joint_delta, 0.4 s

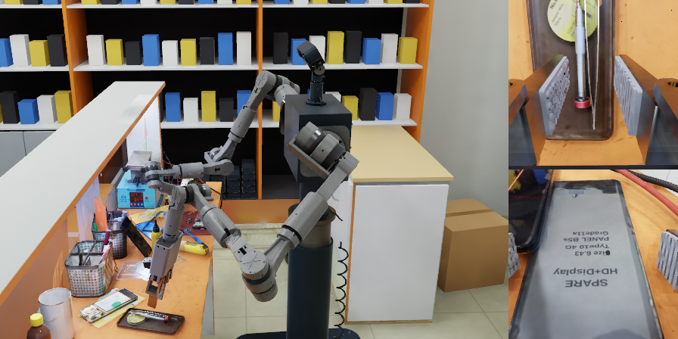R joints -58 99 91 -66 -42 132 116, 398 -462 11, -44 -75 -49, -86 51 0, 81. L joints 49 59 -58 -107 -54 93 -39, 505 383 70, 24 -10 -97, -36 -93 1, 32. Torso joints 77. Base. Camera 374 1737 929, -10 -93 -34, -99 10 0

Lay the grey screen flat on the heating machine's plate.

R502500500501500501497486 L500500500500500500500502 B500500500
